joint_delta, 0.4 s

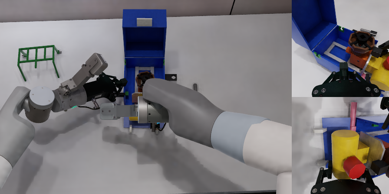R joints 103 10 -126 -76 60 47 22, 555 -87 49, 38 -2 -92, 92 -9 39, 44. L joints -68 25 85 -49 -62 7 -36, 644 -5 83, 41 -81 -41, -89 -46 0, 0. Camera 114 -25 1039, 45 -4 -89, -9 -100 0

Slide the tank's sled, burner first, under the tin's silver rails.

R496487491536490482521456 L500500503500502503500500
